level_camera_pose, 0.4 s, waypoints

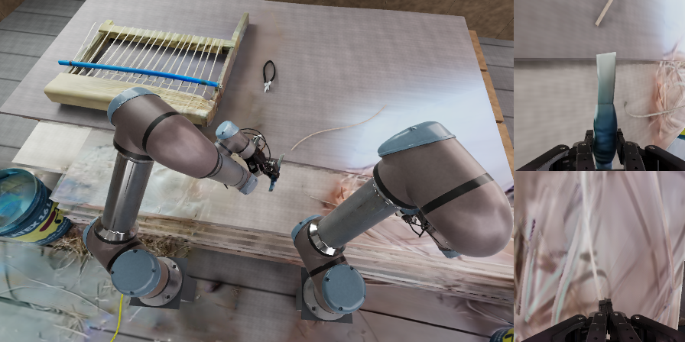R 578 1035 360, -5 100 1, -13 0 -99, 2. L 83 1032 529, 61 77 -20, 71 -64 -29, 31. Camera 1107, 1 88 47, 100 -1 0
R645759340495600501487500401002 L521758382561577480571436471031

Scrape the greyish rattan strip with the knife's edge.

R646767339504600499487500401016 L519757379561577480571436471000
